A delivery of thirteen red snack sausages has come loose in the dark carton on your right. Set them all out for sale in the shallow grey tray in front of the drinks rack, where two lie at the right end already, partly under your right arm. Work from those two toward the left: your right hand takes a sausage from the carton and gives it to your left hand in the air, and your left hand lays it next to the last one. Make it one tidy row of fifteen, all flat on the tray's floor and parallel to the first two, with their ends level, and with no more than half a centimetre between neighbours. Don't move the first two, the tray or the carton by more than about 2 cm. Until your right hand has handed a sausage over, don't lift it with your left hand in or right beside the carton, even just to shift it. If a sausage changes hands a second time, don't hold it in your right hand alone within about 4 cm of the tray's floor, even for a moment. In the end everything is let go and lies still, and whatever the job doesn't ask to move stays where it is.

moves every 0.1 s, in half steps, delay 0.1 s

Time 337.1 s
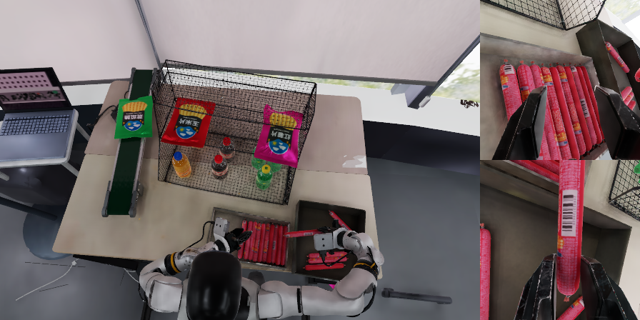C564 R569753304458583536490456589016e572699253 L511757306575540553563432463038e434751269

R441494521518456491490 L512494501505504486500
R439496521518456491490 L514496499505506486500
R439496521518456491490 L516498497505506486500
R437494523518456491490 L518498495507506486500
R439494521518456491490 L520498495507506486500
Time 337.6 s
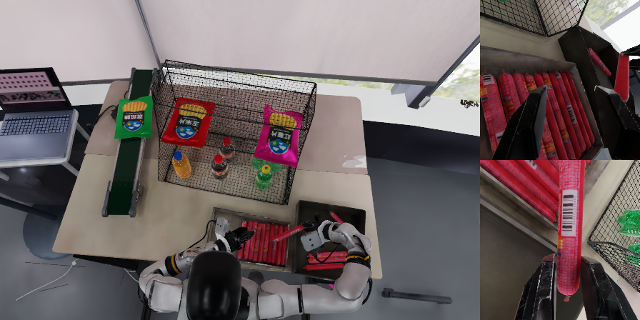C564 R557752308452582532461447575016e572701255 L515755306581528551553427457038e434752267

R439494521518456491490 L522498495507506486500
R441496521520458491490 L524500493505506486500
R443498519520458491490 L524502491505506486500
R445498519520456491490 L516504493504504492500
R445496519520456491490 L508504496
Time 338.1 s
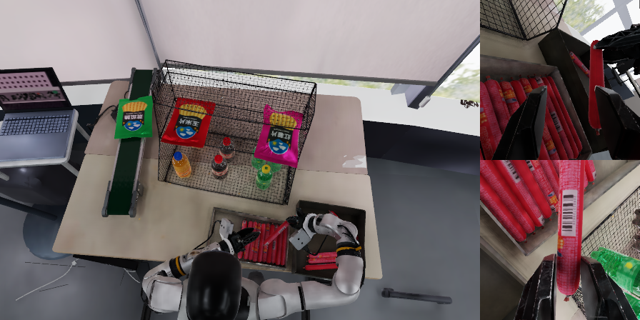C564 R544751312447580527438442552016e572705260 L519754305586516548542423451038e437754266

R451498516520456489490 L502504496
R457500514520460489490 L502502496
R470498511516472493490
R474498509514476493490 L502502496
R472496511514474495490
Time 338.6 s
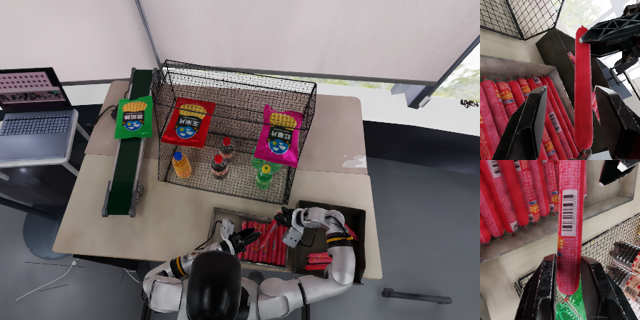C564 R535752314445581521424441527016e571711267 L520754305586515548541423450038e437754266

R470496511514474495490
R480496509512480495490
R482496507512482495490
R478494507512480497490
R476494509514478497490
